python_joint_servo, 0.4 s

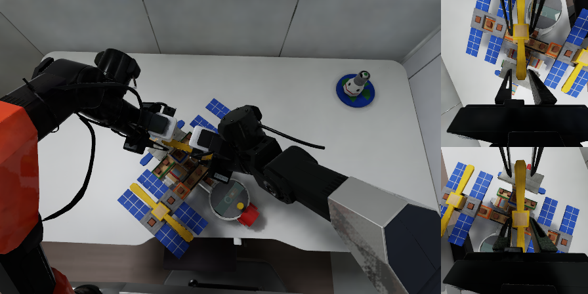R joints 40 124 -84 4 18 -29, 344 73 133, 22 65 -72, 97 -24 9, 31. L joints -13 122 -99 57 -31 92, 364 159 152, -3 -53 -85, -97 23 -11, 32. Camera 178 23 690, 32 2 -95, 8 -100 0
right.servo_j([0.701, 2.163, -1.458, 0.069, 0.309, -0.505])
right.gripper.move(0.031)
left.servo_j([-0.225, 2.138, -1.727, 0.993, -0.544, 1.608])
left.gripper.move(0.032)

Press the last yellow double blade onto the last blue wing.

right.gripper.move(0.000)
left.servo_j([-0.183, 2.141, -1.873, 1.162, -0.550, 1.657])
left.gripper.move(0.033)
